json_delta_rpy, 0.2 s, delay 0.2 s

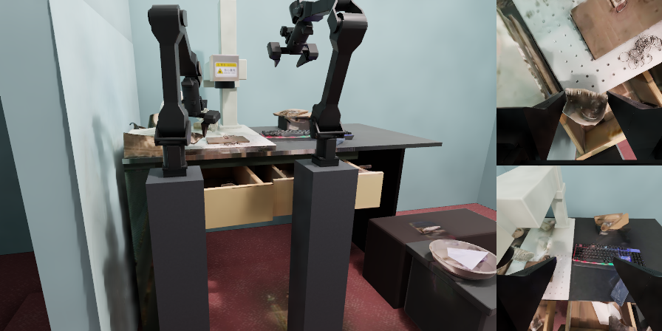R 357 -219 301, 79 1 -62, 2 -100 0, 86. L 312 145 54, 29 -8 -95, -48 -87 -8, 61. Camera -795 204 237, 94 -22 -27, -23 -97 0

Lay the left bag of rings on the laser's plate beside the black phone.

{"left": {"position": {"x": 11.5, "y": -3.8, "z": -0.3}, "rotation": {"roll": 0.7, "pitch": -0.2, "yaw": -4.0}, "grip": 0.64}}
